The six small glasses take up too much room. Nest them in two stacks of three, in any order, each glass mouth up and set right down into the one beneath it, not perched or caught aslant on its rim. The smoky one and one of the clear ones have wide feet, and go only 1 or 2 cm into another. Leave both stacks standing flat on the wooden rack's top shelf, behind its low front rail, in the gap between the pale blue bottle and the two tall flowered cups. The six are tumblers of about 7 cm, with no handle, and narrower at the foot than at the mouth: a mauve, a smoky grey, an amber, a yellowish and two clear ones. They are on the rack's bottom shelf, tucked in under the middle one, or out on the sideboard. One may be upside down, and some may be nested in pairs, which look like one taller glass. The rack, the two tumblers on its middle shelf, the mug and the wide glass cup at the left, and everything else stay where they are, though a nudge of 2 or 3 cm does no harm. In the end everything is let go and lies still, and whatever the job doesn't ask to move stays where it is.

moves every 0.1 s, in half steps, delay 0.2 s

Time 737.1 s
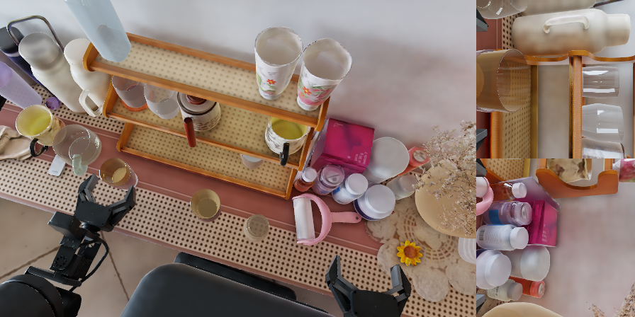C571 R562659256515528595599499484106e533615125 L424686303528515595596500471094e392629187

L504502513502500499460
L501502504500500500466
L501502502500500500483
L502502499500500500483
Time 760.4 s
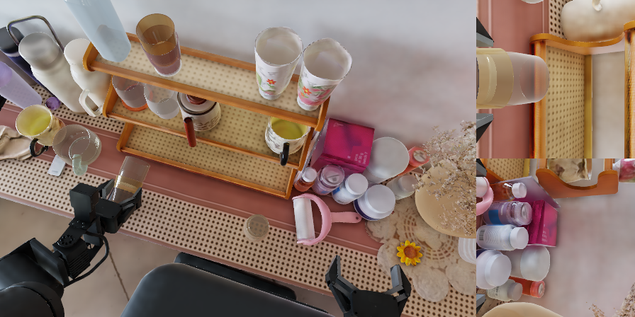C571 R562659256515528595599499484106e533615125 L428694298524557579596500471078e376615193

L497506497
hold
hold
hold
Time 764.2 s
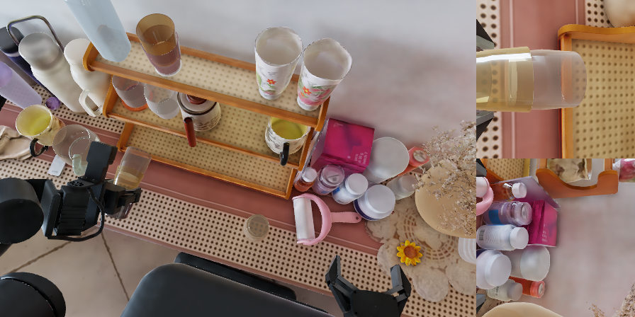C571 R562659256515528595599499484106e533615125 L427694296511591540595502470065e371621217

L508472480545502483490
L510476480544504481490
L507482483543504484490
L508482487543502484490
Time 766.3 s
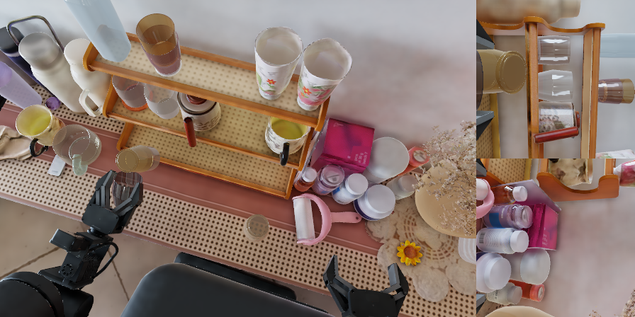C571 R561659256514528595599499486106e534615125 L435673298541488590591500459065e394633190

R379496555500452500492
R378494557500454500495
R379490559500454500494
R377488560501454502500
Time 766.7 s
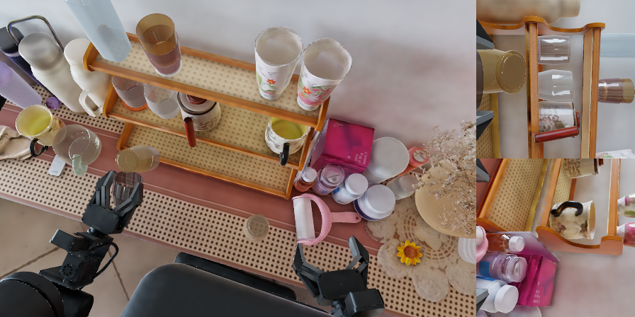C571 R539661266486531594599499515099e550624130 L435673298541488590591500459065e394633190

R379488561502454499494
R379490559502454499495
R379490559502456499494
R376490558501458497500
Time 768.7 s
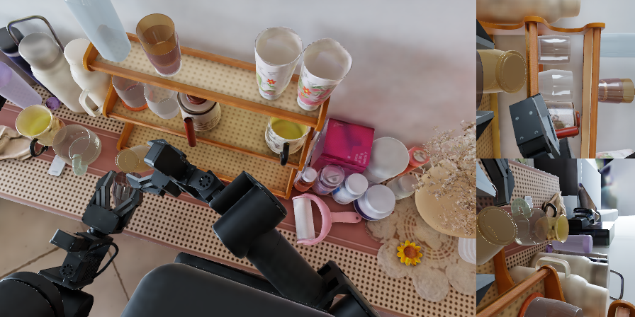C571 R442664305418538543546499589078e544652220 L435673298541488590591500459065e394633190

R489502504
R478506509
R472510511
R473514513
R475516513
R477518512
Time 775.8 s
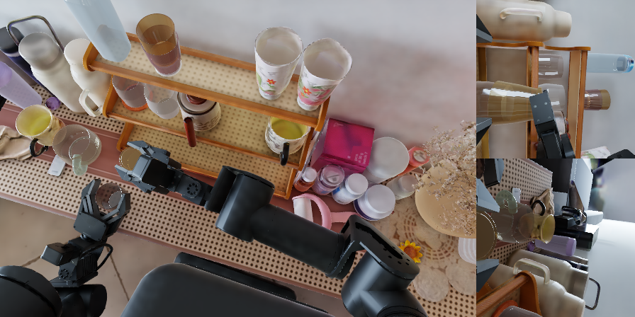C571 R435664306416527547545485588050e557640239 L424681296540469586591500457078e401646204

R543512471485518505490 L488512483475498513508
R540520474489514504490 L486514477470500516505
R535524478491510505490 L487516475465500516500
R526526483494506502490 L487514473467502515500
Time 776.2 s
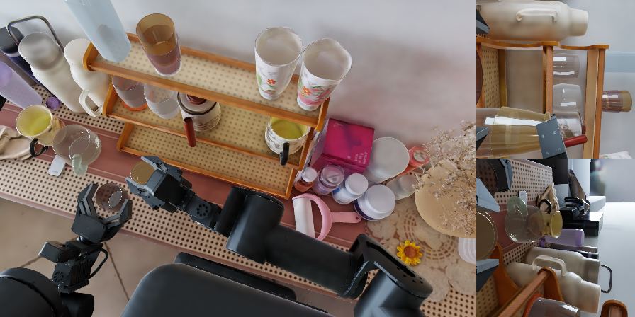C571 R442667299421529554555495584050e563644231 L423683294541485590591500458092e397639196

R519526487 L489512474469502515500
R510520492 L492508482478502511500
R504520494 L497504484485502507500
R503514497500500500528 L497504491492500503500
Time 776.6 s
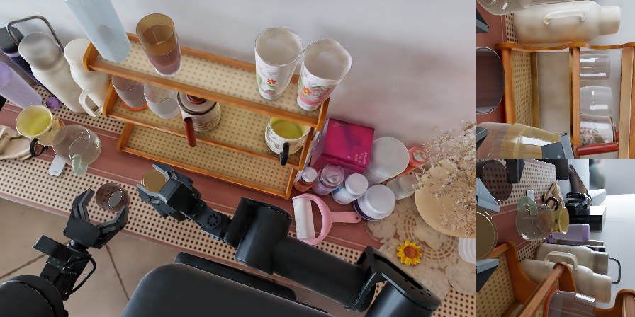C571 R447671297422529556558498582050e566646226 L421687291541509591591500459092e388626188

R501506497500500500528 L501498496
R503508497499500498522
R503510497497500499506
R503510497
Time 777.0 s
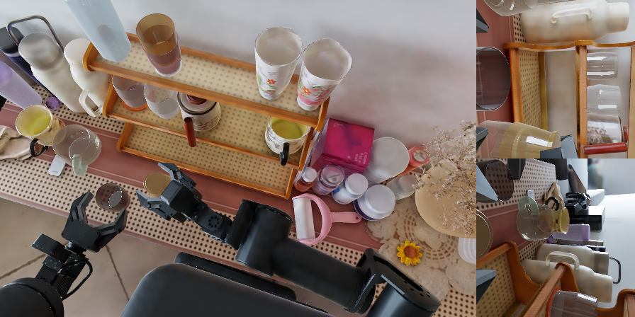C571 R447672296422528556558498582073e566646226 L421687289541514590591500458092e386622187

R503510497
R504508499
R502504499
hold
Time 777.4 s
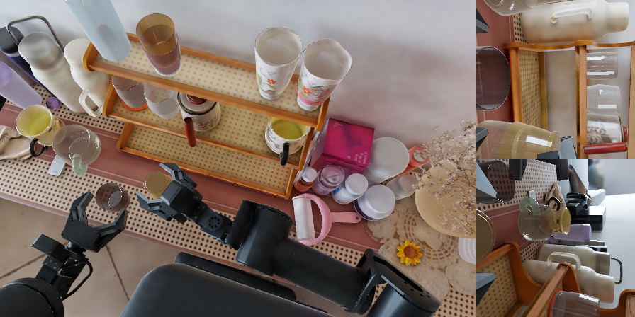C571 R447672296422529556558498582076e566646225 L421687289541514590591500458092e386622187

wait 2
R517492488 L501500504
R535482478 L503502509
R565472466500510500505 L505502515
R585466457500516500505 L507500521
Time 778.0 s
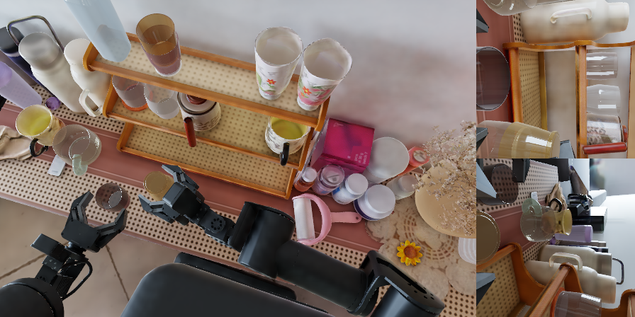C571 R449672294422530555558499582077e569646223 L421687290541514590591500458092e386622187

R604474451501522502507 L506500519
R616478455501528502500e574486400 L505500515
R622486455498532501506e567480389 L503500508500500500486
R623488457497536503500 L503500503500500500486
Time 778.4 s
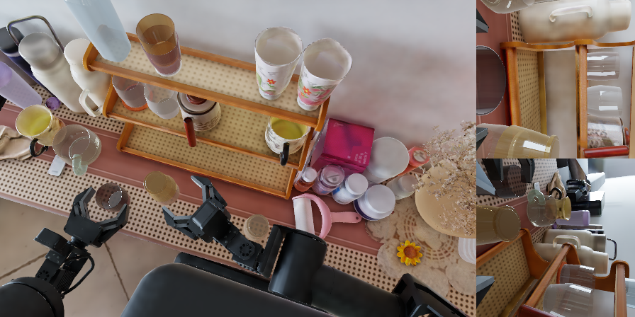C571 R468667286430529565568498573083e583643212 L422687292541514590591500458092e386623188

R621490458499536503506 L501500502500500500478
R621492458500536500500 L501500502500500500485
R621492458500536500506 L501500502500500500480
R620492456498536501500 L501500502500500500486
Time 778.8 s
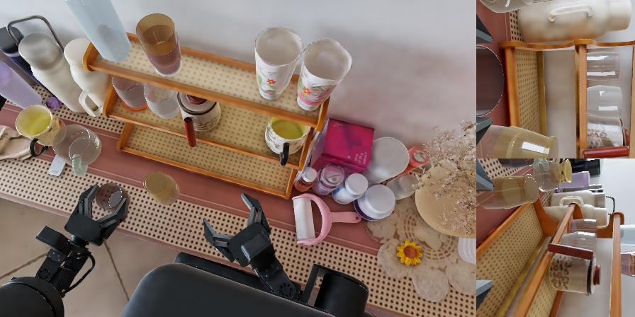C571 R493664279449529581584499554089e596636192 L422687293541514590591500458072e385624189

R620494456498536501506e535432421 L501500502500500500484
R621494458500536500500e531430429 L501500502500500500484
R622496455500536500505 L500500500500500500484
R620494454499534498500
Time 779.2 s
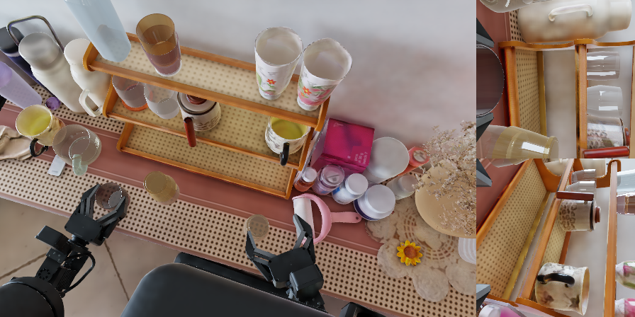C571 R518662271472528592596499530095e605623177 L422687293541514590591500458068e385624189

R618494456499534498505
R619494458500536500500
R606496463497532499505
R592498465497526499500
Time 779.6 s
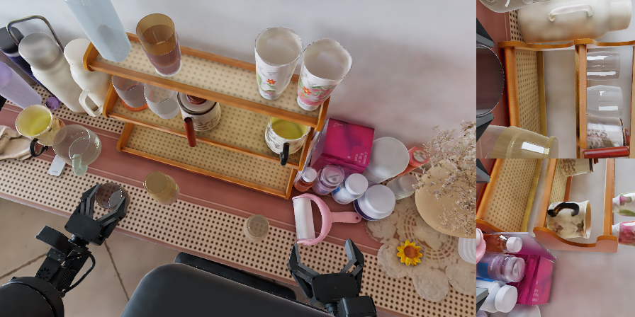C571 R543660263497527596600500504100e610608170 L422687293541514590591500458068e385624189

R567498474500518500500
R550500479499514498500
R524500490500508500500
R507500496
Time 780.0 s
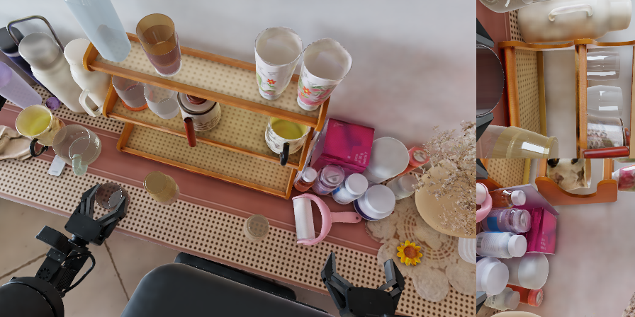C571 R561659257513528595599499486104e613599169 L422687293541514590591500458068e385624189

hold
hold
hold
L509480508
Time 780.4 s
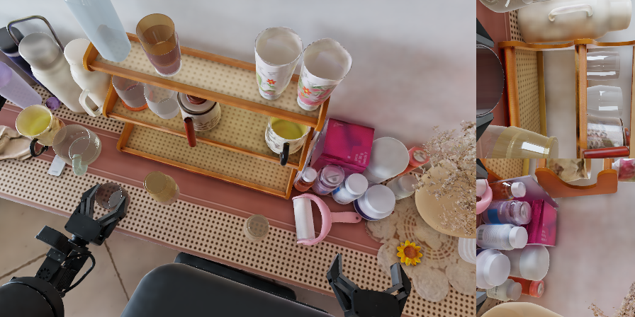C571 R563659256515528595599499484104e613598169 L422687293541514590591500458068e385623189

L517462513502500499490
L535426528506502498490
L547408539508502497490
L554396543509504497490
L552402542508504497490
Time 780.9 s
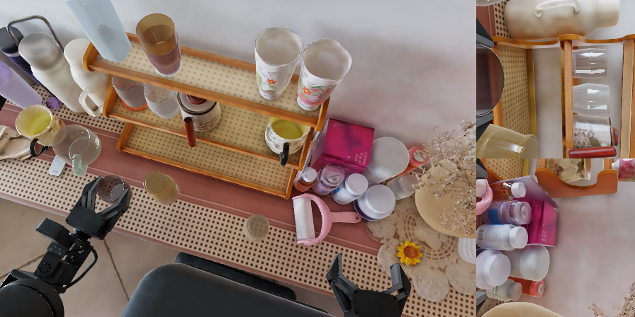C571 R562659256515528595599499484104e613598168 L427678298541513590591500459068e383620189

L551404540508504497490
L552406537508504497490
L558406534505504496490
L561402532507506496490
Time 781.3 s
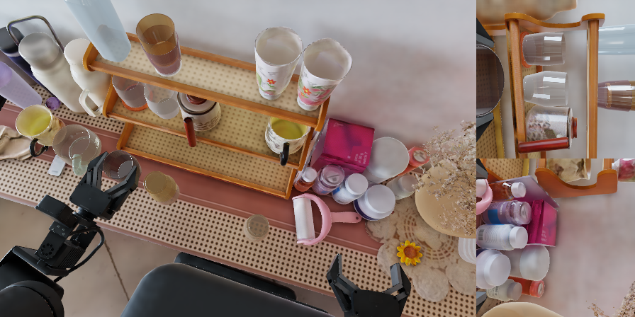C571 R563659256515528595599499484104e613598168 L437659306543508590590500457068e379617191

L570392534508510497490
L576384538508510497490
L576378534509510497490e485522558
L571382531508510497490e487526568
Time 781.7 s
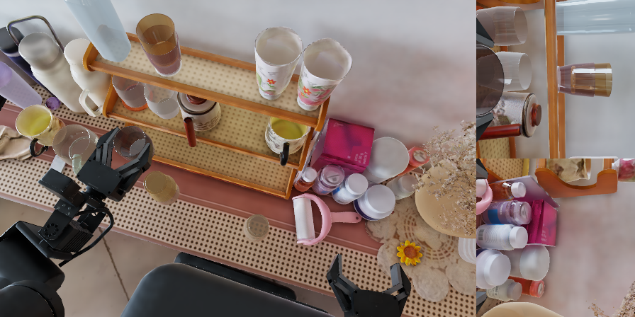C571 R563659256515528595599499484104e613598168 L449641313546506588589499454068e375617198

L568386532506508500490
L568386534507508502490
L570402540505502503490
L570416544505498503490
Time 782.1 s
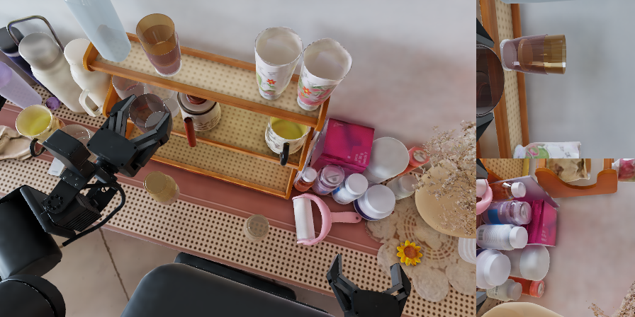C571 R563659256515528595599499484104e613598168 L463622319551506586586499449068e372621214

L578436552501494504490
L580450564499490504490e561518689
L580470570499488504490e590532662
L582486574497486505490e616546632
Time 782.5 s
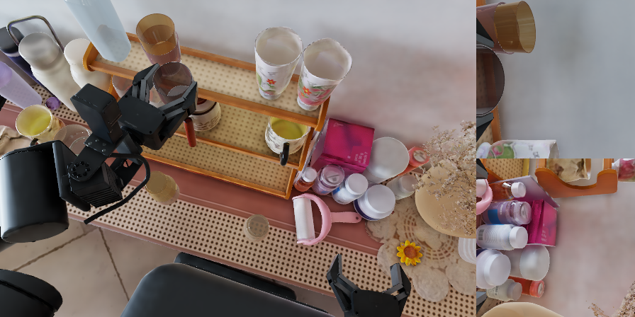C571 R563659256515528595599499484104e613598168 L476612328546511588588499453068e376627243

L570494557498488501490
L553496539499492498490
L524500522
L509496508
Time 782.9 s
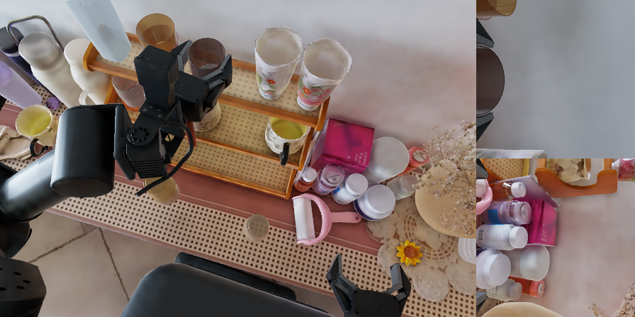C571 R563659256515528595599499484104e613598168 L489613340537515591593501462068e393634265

L501494502
L499496503
L499496503
L499496503
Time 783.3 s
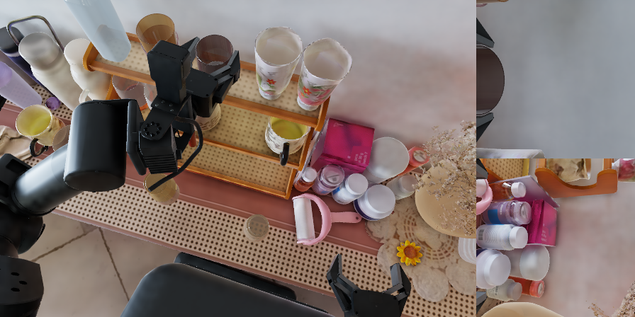C571 R563659256515528595599499484104e613598168 L491613342537516592593500463068e397636267

L499496503
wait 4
L500512500
L500526500502500499490
L501530497500502500520
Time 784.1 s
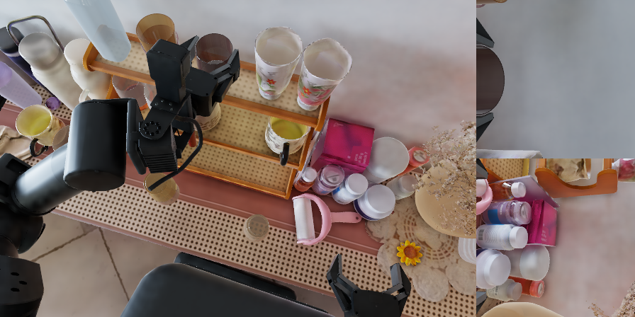C571 R563659256515528595599499484104e613598168 L491612342536515592593500463068e397636267

L501524496498502501520
L499510498499500503516
L501510497
L502506499
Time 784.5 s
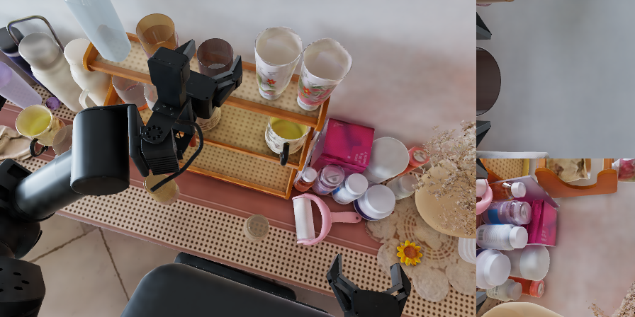C571 R563659256515528595599499484104e613598168 L491615342537513592593500463084e396636265

L500506500
L499504498
hold
hold
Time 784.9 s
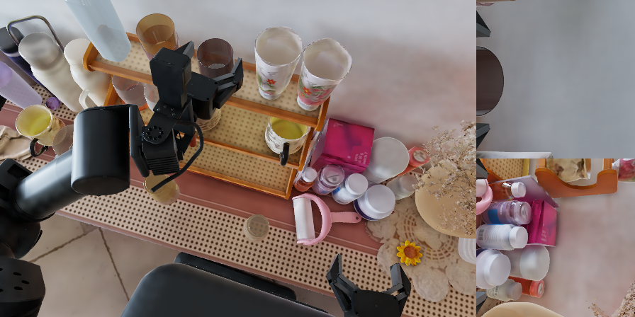C571 R563659256515528595599499484104e613598168 L491616342537514592593501463086e395636265

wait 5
L491504478498504501500
L481510456494508502500
L461522439491512503500
L445532430491514505500
L432550434492514507500
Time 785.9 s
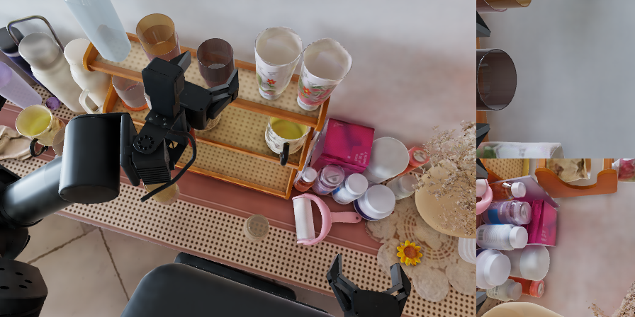C571 R563659256515528595599499484104e613598168 L488617336541517590591500459086e389633261

L429564439492514507500
L425592440494512506500
L425610434493512504500
L420634425493508504500e474464344
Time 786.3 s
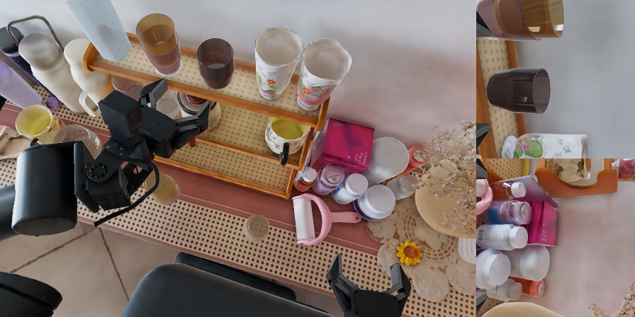C571 R563659256515528595599499484104e613598168 L477624324549520585586500450086e371618244

L413648423495502504500e492476349
L422654425492496501500
L437640430497494497500
L450628439499492498500
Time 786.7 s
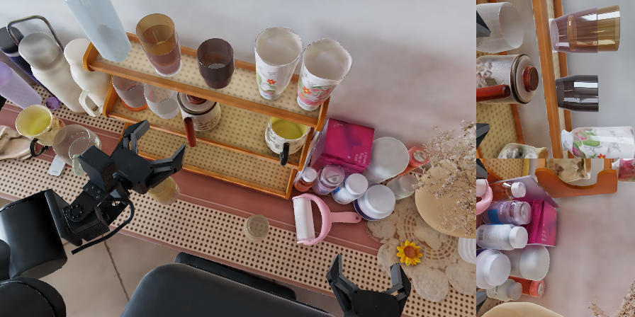C571 R563659256515528595599499484104e613598168 L463645312554519582583502444086e366612219

L459618446499492498500
L475586462501494497500
L480568473501494497500
L492532488e524524477
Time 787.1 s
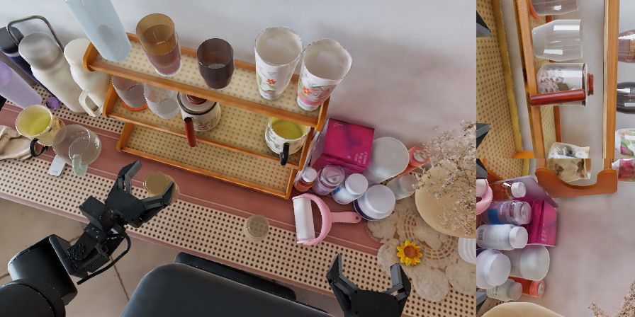C571 R563659256515528595599499484104e613598168 L454669299551517584585501448086e371616206

L497512499e513512487
L499498504
L499498504
hold
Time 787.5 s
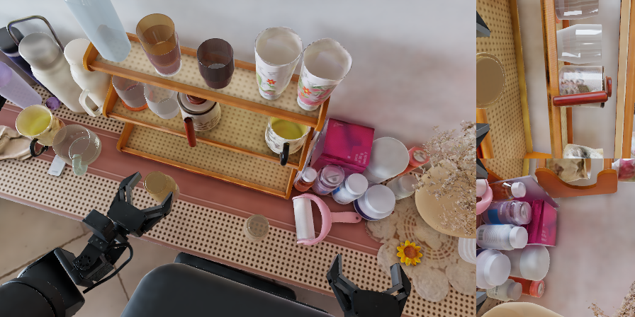C571 R563659256515528595599499484104e613598168 L453675297550516585586500450086e375620202

hold
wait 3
L496518493502498499500
L493536485502494499500
L494552483500494500500
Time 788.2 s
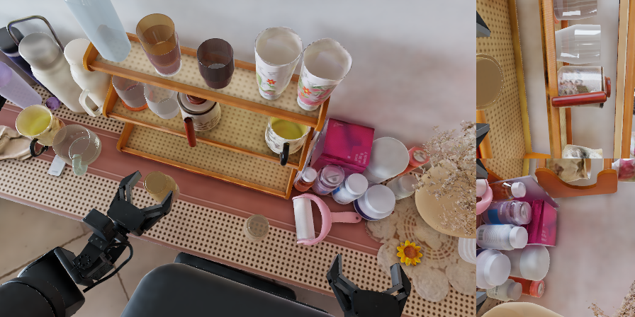C571 R563659256515528595599499484104e613598168 L452675297550515585586500450086e376621202

L493554485501494497500
L500548500501494497500
L509542514502494499500
L515526525
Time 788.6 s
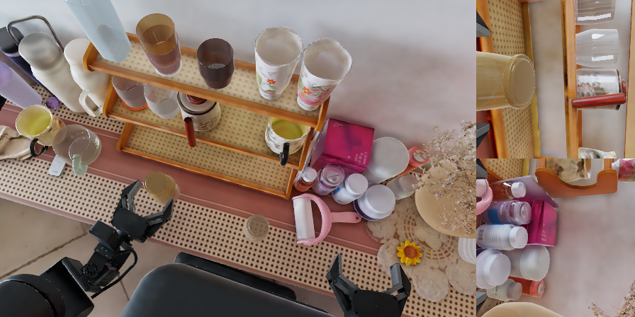C571 R563659256515528595599499484104e613598168 L451685294546514587588500453086e381627199

L515520527
L510512518501500497464
L505506509501500497464
L501502502500500500474
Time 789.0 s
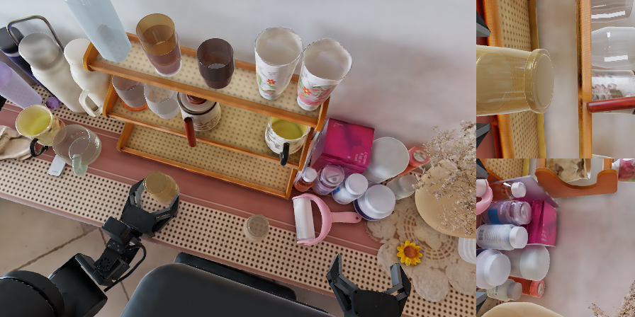C571 R563659256515528595599499484104e613598168 L453690298545513588589501455082e386633201

L500502500500500500483
L500502500500500500483
L500502500498500501483
hold
hold
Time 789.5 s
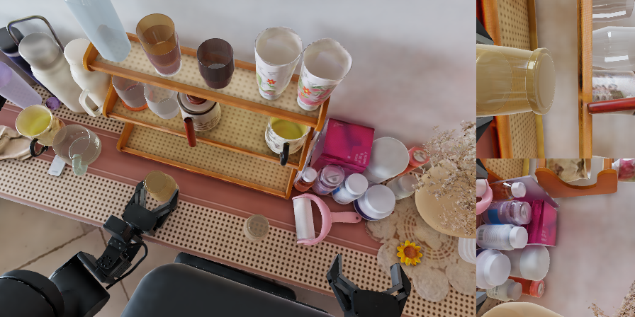C571 R563659256515528595599499484104e613598168 L453691299545512588589501455069e387634201

hold
hold
L499494498506500511490
L499488498511502522490
L497482499518506534490
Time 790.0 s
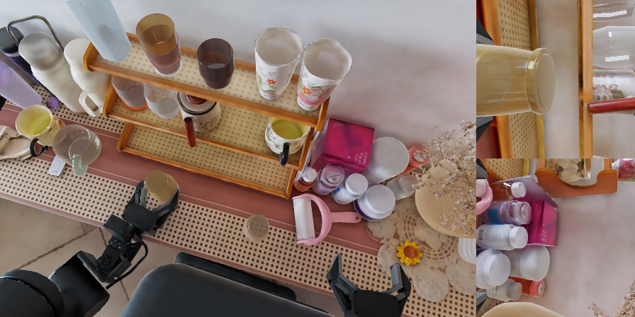C571 R563659256515528595599499484104e613598168 L454690299545513589589502455069e386634201

L497478499525508542490
L497472499535510560490
L500468500541512573490
L498458501548512581490
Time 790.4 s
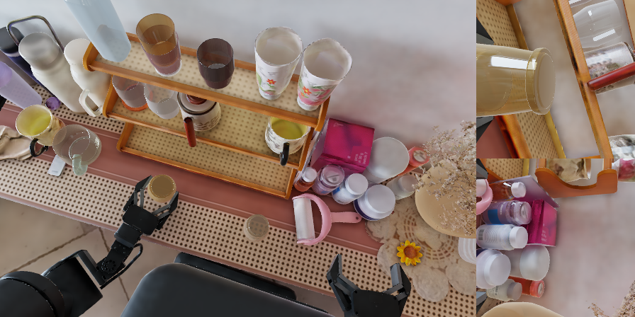C571 R563659256515528595599499484104e613598168 L453688298545513588581535453069e383630201

L500452500552514586490
L501448497551512582490
L503448497549512578490e496480480
L507444496548510575490e499484479
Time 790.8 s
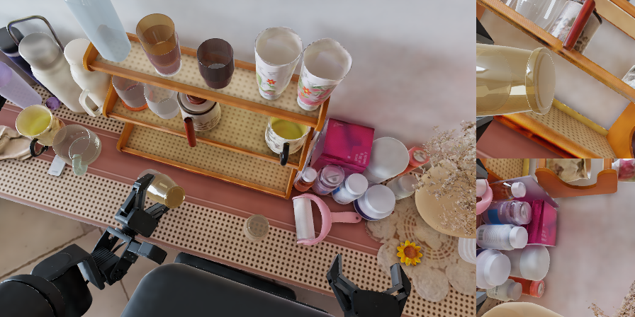C571 R563659256515528595599499484104e613598168 L453682298546511588537588470069e379625199

L504438501547506573490
L509430501547504573490
L511428503547504573490
L513424508547502571490
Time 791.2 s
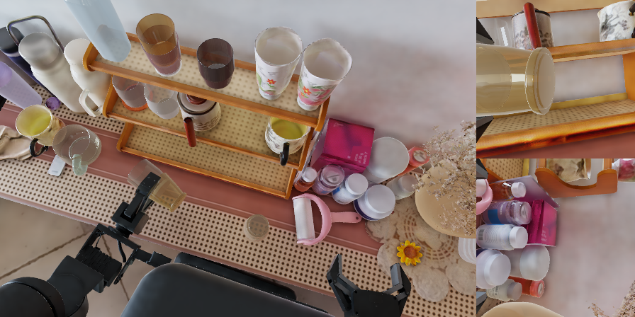C571 R563659256515528595599499484104e613598168 L453671297547507588479598503069e378621196

L513422513546500569490
L516410522544498563490
L516402530542496558490
L521394539541498554490
